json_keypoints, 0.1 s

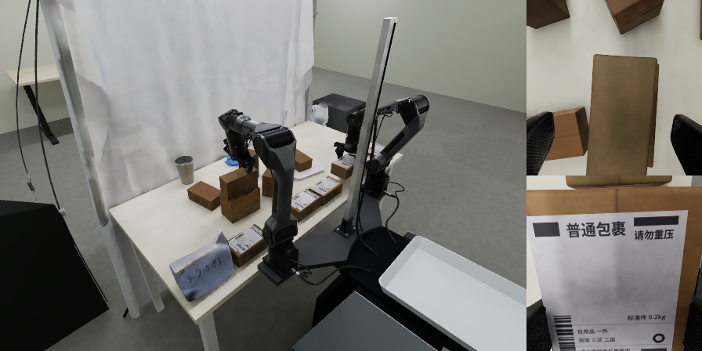R 144 -316 110, -1 0 -100, -100 0 1, 78. L 324 176 234, 16 -28 -95, -98 4 -17, 88. Camera -414 759 815, 60 -57 -56, -69 -73 0
{"right": {"points": [144.1, -316.4, 230.2, 192.3, -316.5, 109.9, 94.7, -316.3, 110.4]}, "left": {"points": [305.1, 209.3, 347.9, 270.8, 178.0, 224.8, 377.1, 173.7, 243.6]}}

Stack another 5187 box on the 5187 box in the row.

{"right": {"points": [146.7, -316.8, 204.4, 188.9, -317.1, 84.0, 102.3, -316.9, 84.8]}, "left": {"points": [316.6, 196.6, 317.4, 271.2, 167.7, 197.4, 378.0, 159.6, 207.2]}}
